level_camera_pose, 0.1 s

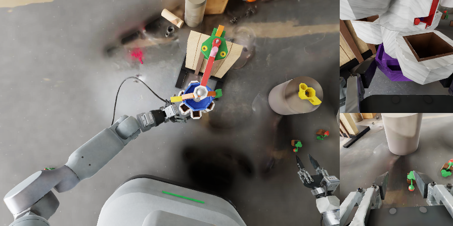R 507 847 -127, -11 55 83, 99 5 11, 48. L 54 860 97, 87 35 35, 37 1 -93, 84. Camera 967, -5 100 7, 100 5 0
R627712218489555583599505511048 L513715274587535535537501407084

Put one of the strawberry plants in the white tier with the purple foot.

R630714218496558581600503503048 L514715274587535535537501407043
